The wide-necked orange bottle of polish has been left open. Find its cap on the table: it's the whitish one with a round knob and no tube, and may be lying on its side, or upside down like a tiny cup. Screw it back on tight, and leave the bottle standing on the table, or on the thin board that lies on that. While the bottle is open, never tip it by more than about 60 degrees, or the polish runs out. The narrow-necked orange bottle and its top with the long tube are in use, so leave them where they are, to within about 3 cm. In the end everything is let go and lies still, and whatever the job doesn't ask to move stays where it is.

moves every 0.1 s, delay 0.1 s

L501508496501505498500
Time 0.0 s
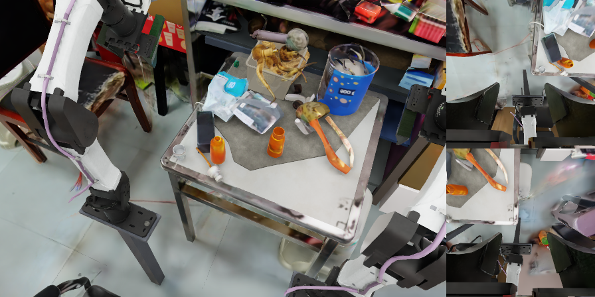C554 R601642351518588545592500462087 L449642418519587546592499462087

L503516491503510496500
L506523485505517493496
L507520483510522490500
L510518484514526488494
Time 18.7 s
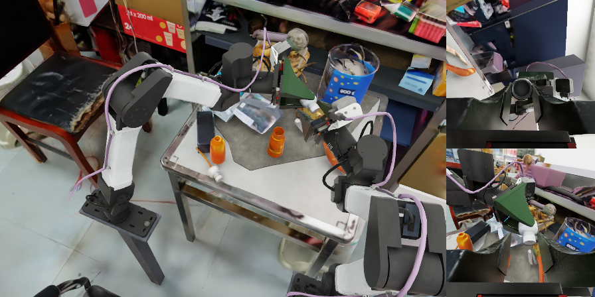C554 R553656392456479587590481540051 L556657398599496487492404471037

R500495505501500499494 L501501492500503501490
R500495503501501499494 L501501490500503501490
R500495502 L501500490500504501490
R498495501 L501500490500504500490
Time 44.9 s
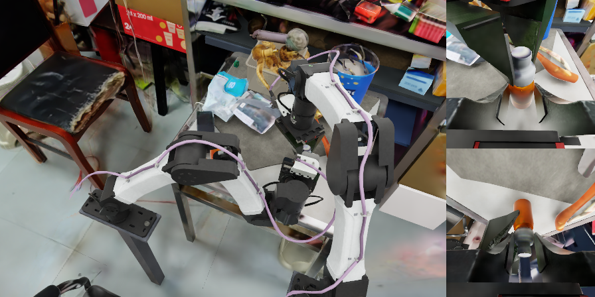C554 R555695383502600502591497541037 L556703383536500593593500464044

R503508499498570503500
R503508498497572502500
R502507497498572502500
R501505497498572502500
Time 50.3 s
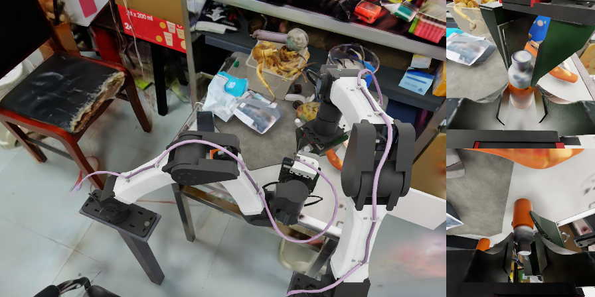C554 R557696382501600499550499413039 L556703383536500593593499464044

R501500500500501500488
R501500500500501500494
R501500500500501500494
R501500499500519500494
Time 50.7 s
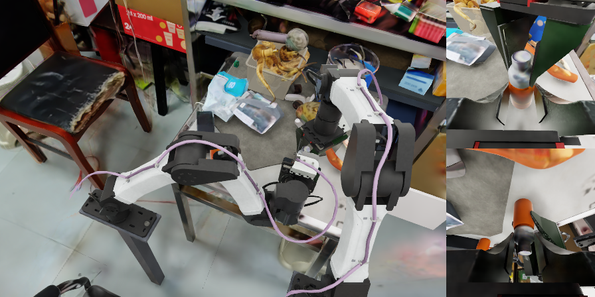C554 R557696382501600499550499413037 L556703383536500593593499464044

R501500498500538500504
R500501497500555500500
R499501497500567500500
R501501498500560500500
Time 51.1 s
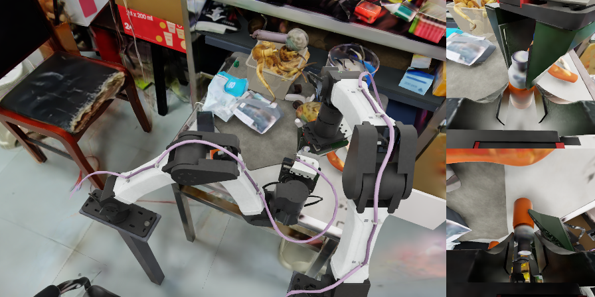C554 R557696381501600498525498403038 L556703383536500593593500464044

R502501499500551500500
R503501500501537500500
R503501500501526499500
R504500500501517499500
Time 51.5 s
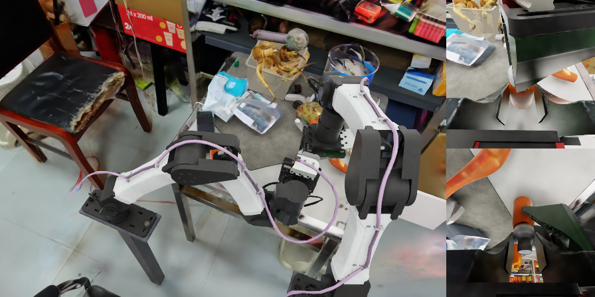C554 R556696380500600498487497401038 L556703383536500593593500464044

R504500500501512499500
R504500500501509499500
R503500500501508499500
R503500500501506499500
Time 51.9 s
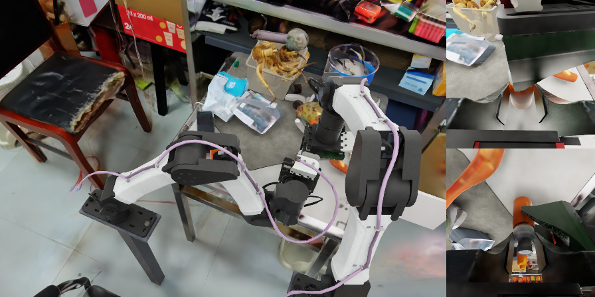C554 R556696380499600497479497402037 L556703383536500593593500464044

R503500500501504499500
R503500500
R503500500
R503500500
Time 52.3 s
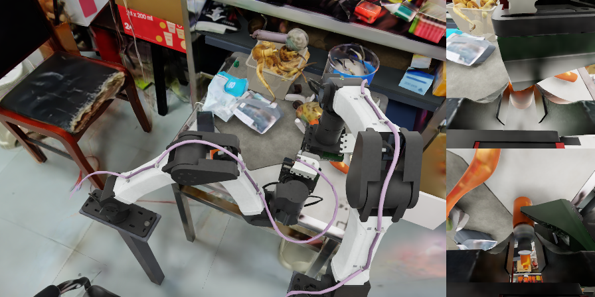C554 R556696380499600498474498404037 L556703383536500593593500464044

R503500500
R502500500
R502500500
R502500500
R502500500
R502500500500499499515 L500500501500499500525
R502500500500499499515 L500500501500499500525
R501500500500499500511 L500500501500499500522
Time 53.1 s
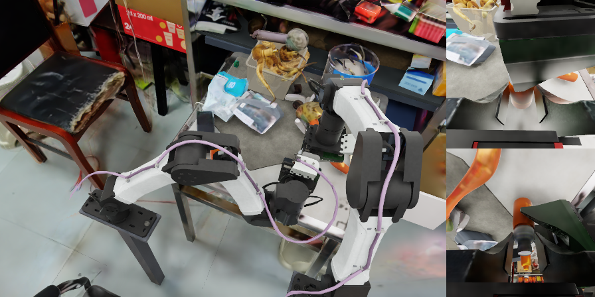C554 R557697380501600498473498404045 L556705383536501593593503464056

R496498501 L502488501499499493500
R494498501 L506477501499499489500
R494498501 L506476501499499488500
R494498501 L506476501499499489500
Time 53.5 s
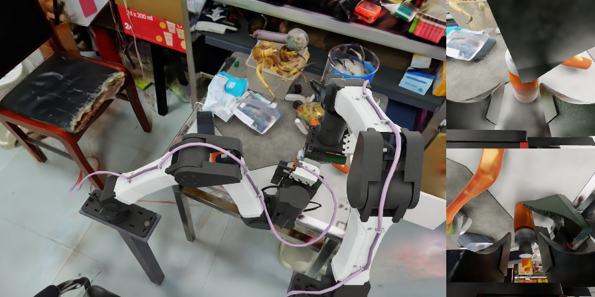C554 R559697380502600497472498404050 L555710383536503593593510464068

R495487501 L501473488496502491500
R495476501 L496470474493504493500
R496475501 L494475475493504496500
R499467501503499502500 L490471468492507501511
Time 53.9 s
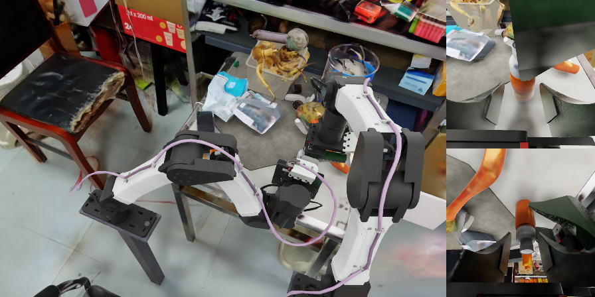C554 R558694381502600499472499404050 L555704379539504592592501461068

R500462499504499502500 L484473467491509507511
R501462500506499502511 L484484477493507509506
R502466501507499502511 L490493486495505507500
R502476499505499502507 L493509496498503508500
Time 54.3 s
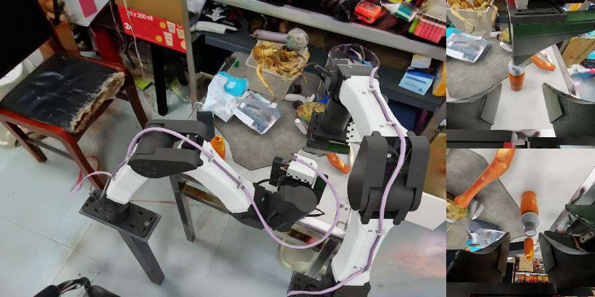C554 R558685383501600505473505404058 L553691369545510589589495455079

R502483500504499502500 L495517501499502509500
R502484501504499502500 L496513501499502507500
R501482502505499502500 L497511501500501505500
R502480504506499502500 L498508501500501504500
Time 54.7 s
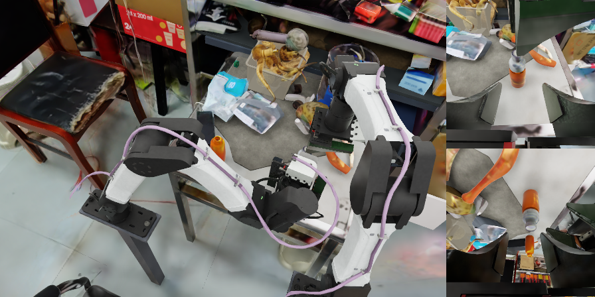C554 R559683383501600507472507404061 L552693368546513588589498454079

R501481504506499502500 L498505502
R500485504505498502500 L498504502
R499487503504498502500 L499503501
R499489503503499501500
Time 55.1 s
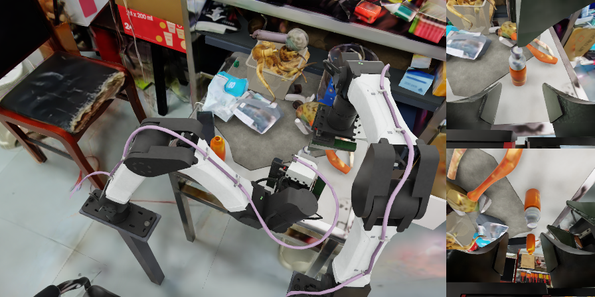C554 R560680383501599510473510404061 L551694368547515587588501453079

R499489503503499501500
R499489503503499501500
R499491502503499501500
R500494499
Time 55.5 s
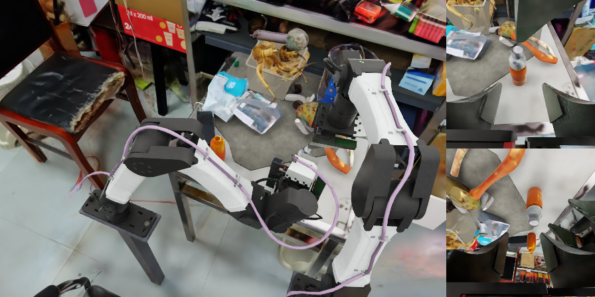C554 R560679384501599512473512404061 L551694368547515587588501453079

R500497499
hold
hold
hold
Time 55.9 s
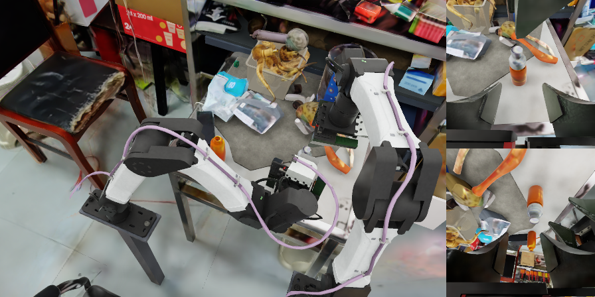C554 R560677384500599514474513404061 L551694368547515587588501453079

hold
hold
hold
hold
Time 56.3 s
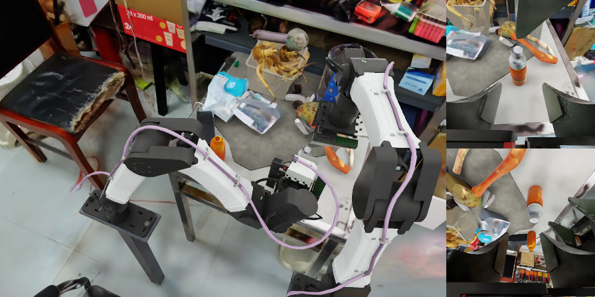C554 R560677384500599514474513404061 L551694368547515587588501453079

hold
hold
hold
hold
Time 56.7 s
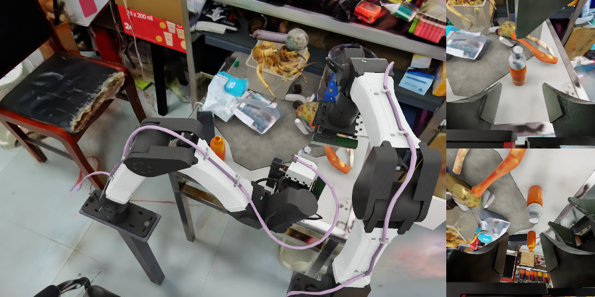C554 R560677384500599514474513404061 L551694368547515587588501453079

hold
hold
hold
hold
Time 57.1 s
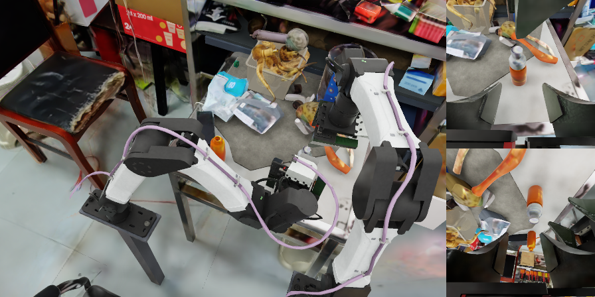C554 R560677384500599514474513404061 L551694368547515587588501453079

done
